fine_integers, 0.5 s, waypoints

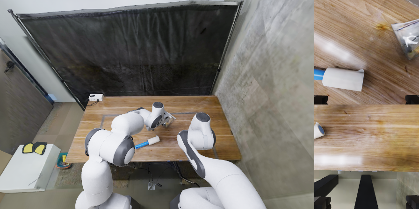R 326 -248 319, 0 0 -100, 2 -100 0, 78. L 522 -37 179, -1 -1 -100, 50 -87 1, 78. Camera -52 6 1165, 64 -3 -77, -4 -100 2
32594,-24796,31859,31384,330,16,7800,52182,-3726,17879,30250,8116,-209,7800

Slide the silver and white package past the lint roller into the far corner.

32594,-24796,31859,31384,330,16,7800,62855,-18616,9664,29050,12051,-93,7800
